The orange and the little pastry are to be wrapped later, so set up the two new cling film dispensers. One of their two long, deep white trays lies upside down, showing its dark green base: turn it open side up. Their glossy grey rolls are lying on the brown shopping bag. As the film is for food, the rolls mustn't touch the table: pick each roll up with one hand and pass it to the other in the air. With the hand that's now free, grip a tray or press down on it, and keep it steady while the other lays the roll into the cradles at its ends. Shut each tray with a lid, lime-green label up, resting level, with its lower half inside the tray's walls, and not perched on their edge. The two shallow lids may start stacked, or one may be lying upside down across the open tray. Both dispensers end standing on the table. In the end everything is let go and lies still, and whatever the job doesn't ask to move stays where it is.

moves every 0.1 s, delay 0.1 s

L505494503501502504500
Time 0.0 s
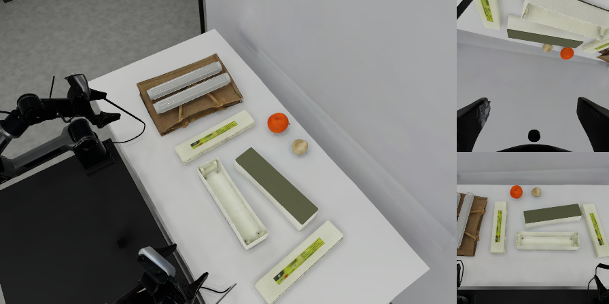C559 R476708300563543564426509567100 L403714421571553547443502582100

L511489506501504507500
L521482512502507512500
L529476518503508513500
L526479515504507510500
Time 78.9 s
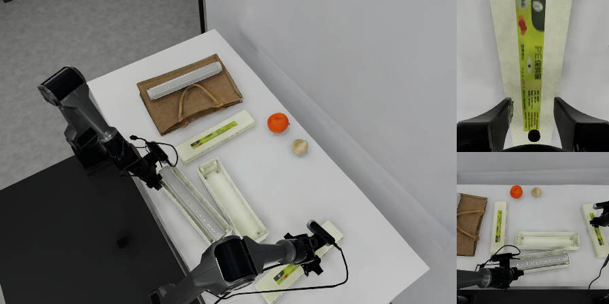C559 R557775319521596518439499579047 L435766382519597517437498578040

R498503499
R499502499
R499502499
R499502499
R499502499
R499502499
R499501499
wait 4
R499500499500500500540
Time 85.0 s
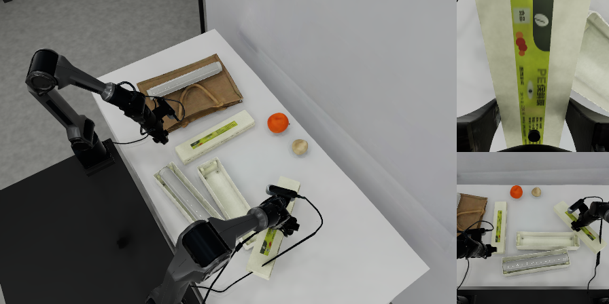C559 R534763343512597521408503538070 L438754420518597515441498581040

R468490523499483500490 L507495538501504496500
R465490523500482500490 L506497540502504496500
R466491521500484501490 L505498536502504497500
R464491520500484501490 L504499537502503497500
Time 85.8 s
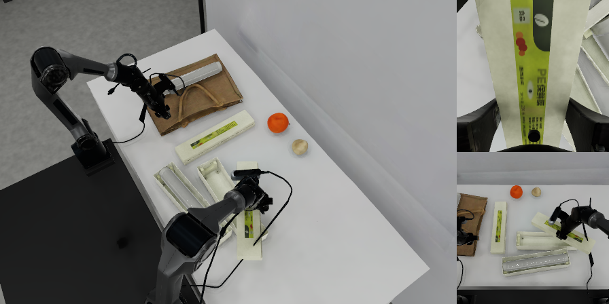C559 R512761356502598522400502502070 L439752445524596516445500583040

R459489512499484501490 L501500540504503496500
R458489511498484501490 L500500542504502496500
R456488509498483500490 L500500544504502496500
R459488507498484500490 L500500542504502497500
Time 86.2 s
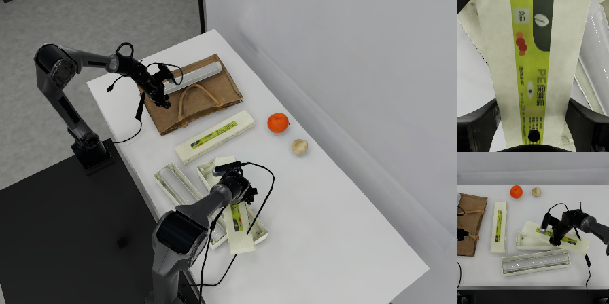C559 R500760361498598520401501484070 L438751457528594518447500584040

R459488505498483499490 L499500543504503496500
R459488504497482499490 L497501544504503496500
R462488503497483498490 L498501541504503496500
R462488502498483498490 L496502541504503495500
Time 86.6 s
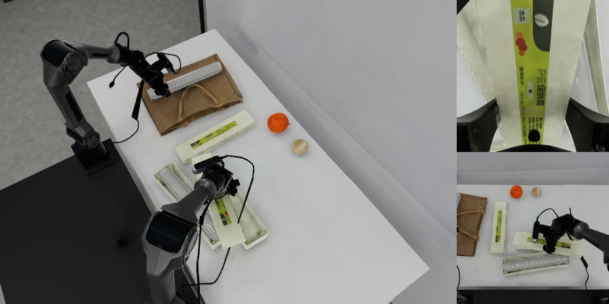C559 R486758363494598517406500466070 L436751471532592520449499586040

R463488503499482498490 L496502540503503495500
R467489503499484499490 L496502535503503495500
R471492501499485499490 L497505528502503496500
R475493500499487499490 L497508521501502497500
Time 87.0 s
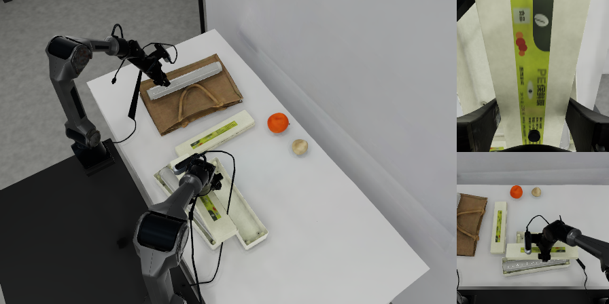C559 R474757364492599514414500450070 L435751484538589523450499587040

R480493501500489499490 L499510516501502498500
R483494501500491499490 L499509513
R489494500500494499490 L500506509
R493496500500496499490 L500507505
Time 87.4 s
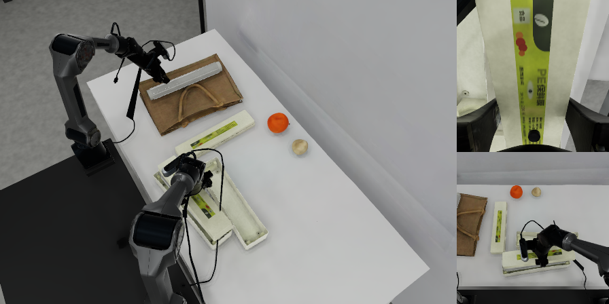C559 R468757365491599512419500441070 L434753489541588523452499588040

R496499499500497499490 L500509503
R497502499500497499490 L500511502
R497504499 L500512502
R497506500 L500512502
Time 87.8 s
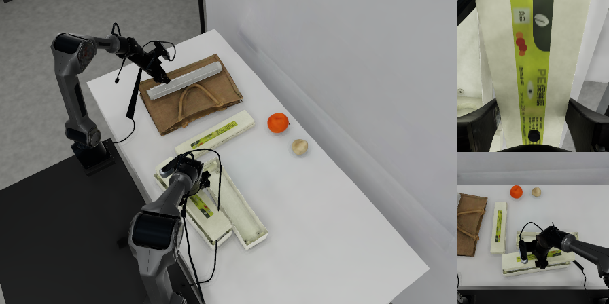C559 R466758364490599512421500439070 L434754489541588523453499588040

R498505501 L499511501
R499503501 L498509500
L498508500
L498508499
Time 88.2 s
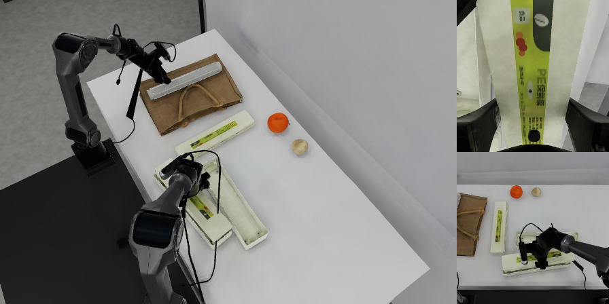C559 R466760364491599512421500439070 L434756490542588523453499588040

L498507499
L498507499
L498507499
L498507499
L498507499
L498507499
L498506499
L499504499
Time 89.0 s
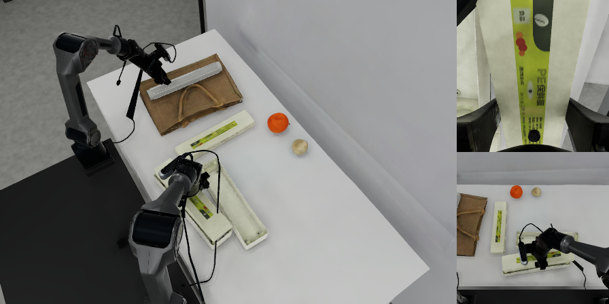C559 R466760364491599511421500438070 L434757490541588523452499588040

L499501500
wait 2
R501506501
R502514501
R501518501
R500519499
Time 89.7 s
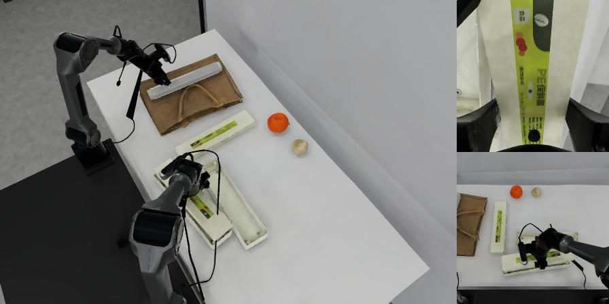C559 R466761365491599512422501437070 L434757490541588523452499588040

R497515499
R496511501
R495508502500500502490
R495507503
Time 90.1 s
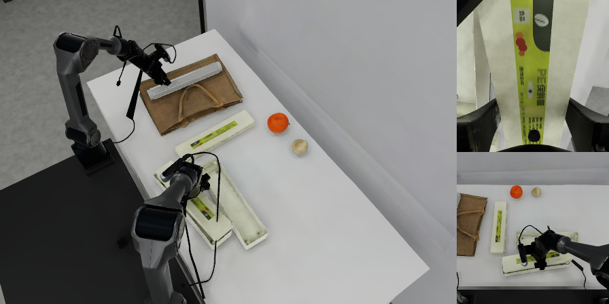C559 R466765365492599512423501437070 L434757490541588523452499588040

R495507503501501503490
R496506503502501503490
R496507503503501503490
R497508501503501503490
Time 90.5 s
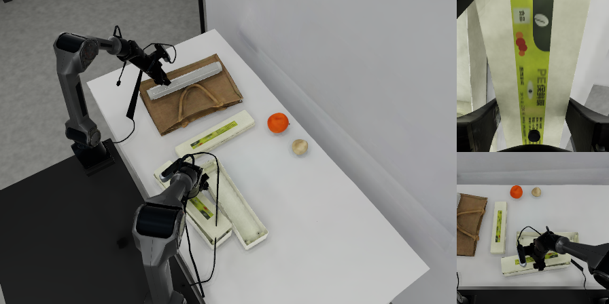C559 R465767366490599513423501436070 L434757490541588523452499588040

R498509501503502504490
R498509500503502504490
R499508500503502504490
R499508500503502504490
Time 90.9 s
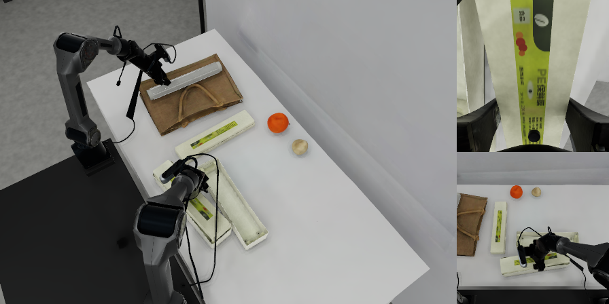C559 R464769367487598517424501435070 L434757490541588523452499588040

R499508500503502504490
R499508500503502503490
R500508499502502503490
R501507498501502502490
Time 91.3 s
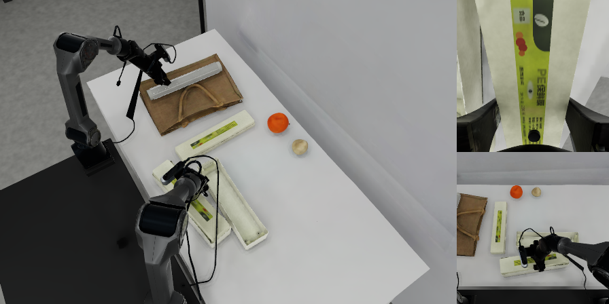C559 R464771367484597520424501435070 L434757490541588523452499588040

R501506498500502502490
R501504498
R501503498
R501503498
